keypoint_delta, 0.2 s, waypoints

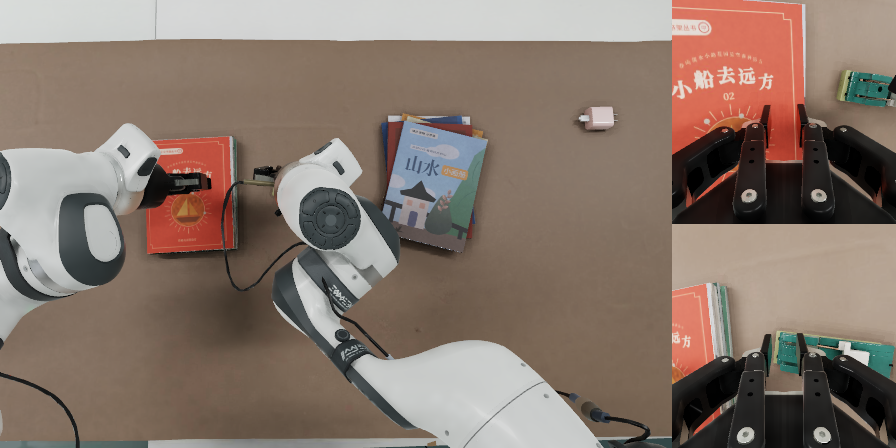R -89 779 181, -25 90 37, 96 28 -4, 26. L -247 773 158, 37 91 19, 93 -38 1, 26. Camera 861, 0 99 11, 100 0 0

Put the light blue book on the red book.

R561493486493500495501504493 L548503508509494499502500500
